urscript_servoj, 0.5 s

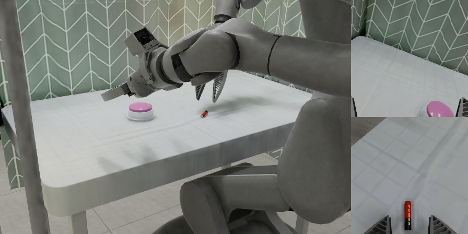R joints 28 -42 -130 -85 43 16 60, 414 -59 56, -32 48 -81, 83 56 1, 44. L joints 141 -17 -9 -167 -17 32 -12, 351 248 159, 92 -3 -39, 11 -94 32, 119. Camera -476 648 427, 78 -52 -36, -55 -83 1
servoj([0.4961, -0.7247, -2.2668, -1.4806, 0.7527, 0.2864, 1.0464]) # right
rq_move(162) # right
servoj([2.4688, -0.3004, -0.1592, -2.9152, -0.2954, 0.5596, -0.2075]) # left
rq_move(3) # left

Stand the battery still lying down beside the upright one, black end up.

servoj([0.4638, -0.6989, -2.2730, -1.4830, 0.7347, 0.2740, 1.0063]) # right
rq_move(192) # right
